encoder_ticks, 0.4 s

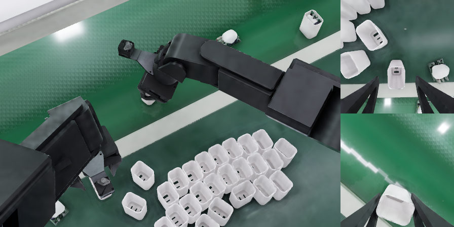R joints -47 -1 39 -44 -26 13 60, 592 11 41, 31 28 -91, 64 -76 -1, 46. L joints 79 -30 -113 78 -63 -43 63, 448 200 78, -26 1 -97, 1 100 0, 56. Camera 121 226 915, 40 -23 -89, -49 -87 0
1509,2031,2495,1548,1748,2196,2735,46,2947,1711,764,2940,1332,1560,2765,56

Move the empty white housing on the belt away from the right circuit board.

1508,2023,2499,1558,1751,2194,2731,32,2947,1711,764,2940,1332,1560,2765,57
